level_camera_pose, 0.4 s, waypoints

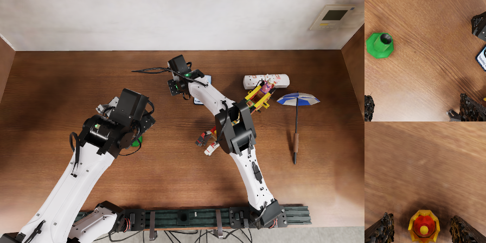R -10 842 534, -19 87 47, 93 0 37, 46. L -131 636 257, 1 89 45, 72 -32 62, 74. Camera 860, 1 92 39, 100 -1 0
R498710383481587547593500537046 L467659314501589545572468562074

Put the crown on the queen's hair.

R498710383481587547593500537036
